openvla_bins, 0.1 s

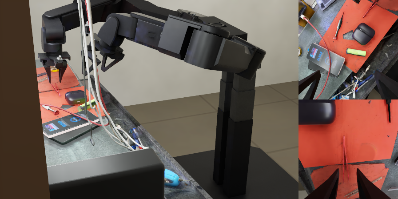R -332 -71 1602, -5 92 38, -93 9 -34, 32. L -168 -92 1410, -47 78 41, 47 -17 87, 99. Base. Camera 649, 0 -91 -41

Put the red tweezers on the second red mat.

127 131 129 128 127 129 81 128 128 128 128 128 128 254 128 128 128
